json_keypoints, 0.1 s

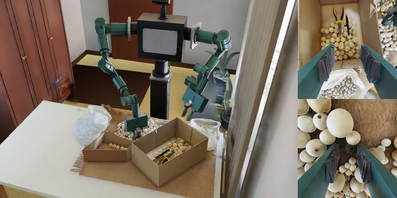R 455 -54 19, 11 5 -99, 65 -76 4, 28. L 465 265 263, 34 -32 -88, -68 -73 1, 40. Camera 1853 384 1335, -80 -20 -56, -24 97 0
{"right": {"points": [441.1, -60.0, 138.1, 439.4, -36.3, 18.1, 470.2, -72.4, 19.9]}, "left": {"points": [424.6, 303.8, 369.1, 445.1, 243.0, 263.4, 485.7, 286.9, 262.9]}}

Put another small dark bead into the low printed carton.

{"right": {"points": [441.1, -60.1, 138.0, 441.5, -38.8, 18.2, 468.1, -70.0, 19.7]}, "left": {"points": [424.0, 303.1, 367.1, 443.5, 242.6, 261.0, 484.5, 286.7, 260.4]}}
